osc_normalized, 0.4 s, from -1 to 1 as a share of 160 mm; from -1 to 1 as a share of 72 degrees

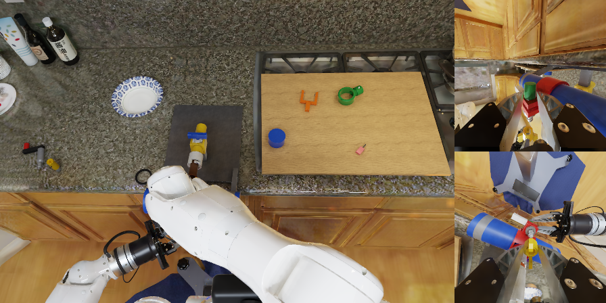R 284 165 168, 22 11 -97, -44 90 0, 22. L 285 176 48, 43 -90 -1, 90 43 -2, 24. Camera -12 0 1031, 49 6 -87, 0 -100 -7

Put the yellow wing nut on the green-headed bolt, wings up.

[0.018, 0.009, -0.082, -0.006, 0.004, 0.011, 1.00, 0.000, 0.000, 0.000, 0.000, 0.000, 0.000, 1.00]
